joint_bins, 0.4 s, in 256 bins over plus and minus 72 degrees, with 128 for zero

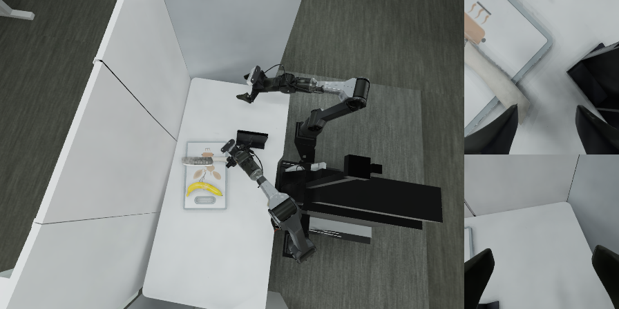R joints -7 73 -49 -6 15 6, 374 -363 259, 81 -13 -57, -16 -99 0, 98. L joints -46 129 -102 -5 47 -7, 355 -89 75, 18 -30 -94, -60 -79 13, 60. Camera 331 164 1142, 4 -23 -97, -98 -17 0

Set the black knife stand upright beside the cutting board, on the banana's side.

128 128 128 128 128 128 252 127 123 141 101 116 192 154
